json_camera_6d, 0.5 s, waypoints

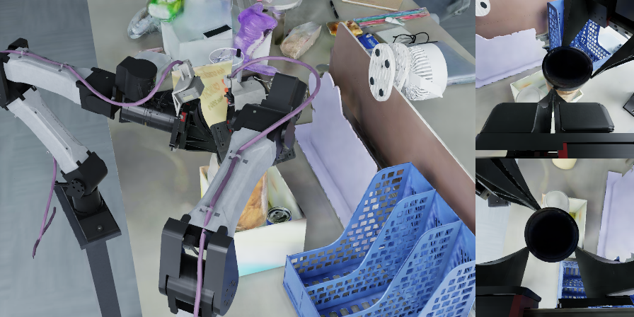R 18 6 1148, -29 3 96, 91 -29 29, 85. L -40 -24 1204, 96 28 -1, -19 62 -76, 0. Camera 1034, 0 -76 -65
{"right": {"position": [0.018, 0.006, 1.148], "rotation": [-0.284, -0.957, -0.057, 0.913, -0.289, 0.290], "gripper": 0.085}, "left": {"position": [-0.040, -0.024, 1.204], "rotation": [0.213, -0.727, -0.653, -0.189, 0.624, -0.758], "gripper": 0.000}}

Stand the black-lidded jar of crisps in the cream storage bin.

{"right": {"position": [-0.005, -0.010, 1.140], "rotation": [-0.215, -0.972, -0.097, 0.875, -0.236, 0.422], "gripper": 0.080}, "left": {"position": [-0.035, -0.030, 1.170], "rotation": [0.204, -0.740, -0.641, -0.277, 0.585, -0.763], "gripper": 0.000}}
